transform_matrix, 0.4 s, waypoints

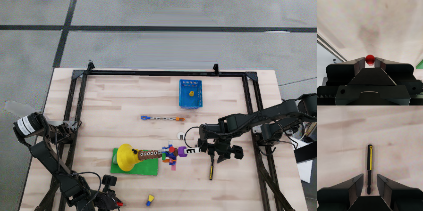R -105 -219 56, -49 11 -86, 18 98 3, 23. L -282 193 37, -13 -63 -76, 98 -19 -1, 16. Camera -296 25 1045, 42 0 -91, 1 -100 0
right matrix: -0.852 0.178 -0.493 -0.105 0.140 0.984 0.113 -0.219 0.505 0.027 -0.863 0.056; gripper: 0.023
left matrix: 0.140 0.982 -0.128 -0.282 0.749 -0.189 -0.635 0.193 -0.647 -0.007 -0.762 0.037; gripper: 0.016

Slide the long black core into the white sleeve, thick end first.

right matrix: -0.831 0.206 -0.516 -0.126 0.182 0.978 0.097 -0.215 0.525 -0.013 -0.851 0.012
left matrix: 0.140 0.982 -0.129 -0.282 0.749 -0.190 -0.635 0.193 -0.648 -0.008 -0.762 0.037; gripper: 0.000
